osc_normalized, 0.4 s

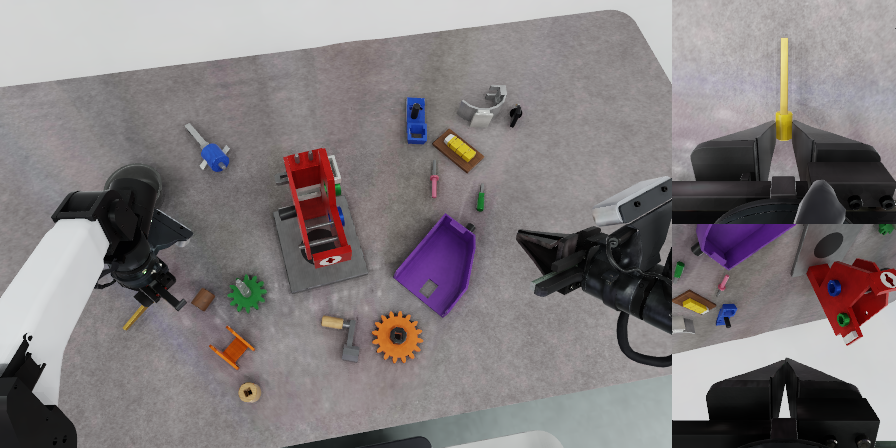R 308 -252 262, 70 42 -58, -25 91 34, 0. L 383 267 42, -12 12 -99, 74 67 -1, 13. Camera 162 1 748, 38 -6 -92, -16 -99 0

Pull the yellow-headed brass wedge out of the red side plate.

[0.000, 0.000, 0.000, 0.000, 0.000, 0.000, 1.00, -0.015, 0.015, -0.089, 0.019, 0.014, 0.006, 1.00]
